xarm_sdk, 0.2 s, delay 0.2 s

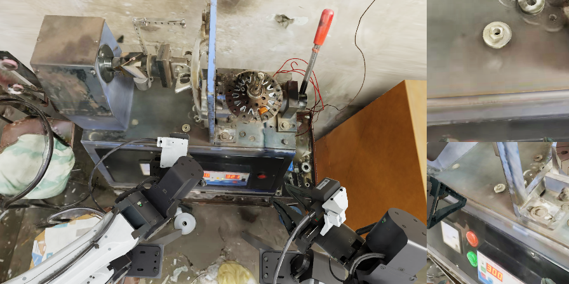R 160 -136 206, 63 67 -40, 64 -73 -21, 40. L 261 95 70, 70 -2 -71, -5 -100 -3, 42. Camera 117 -1 710, 28 1 -96, 5 -100 0
right.set_servo_cartesian([159.7, -135.6, 205.9, -151.8, -63.3, 15.6])
right.set_gripper_position(347)
left.set_servo_cartesian([261.2, 94.5, 70.4, -178.0, -44.7, -4.1])
left.set_gripper_position(364)

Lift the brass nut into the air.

right.set_servo_cartesian([135.7, -123.1, 187.5, -137.7, -54.3, 5.5])
right.set_gripper_position(341)
left.set_servo_cartesian([301.1, 89.2, 52.7, -179.7, -49.3, -0.1])
left.set_gripper_position(362)
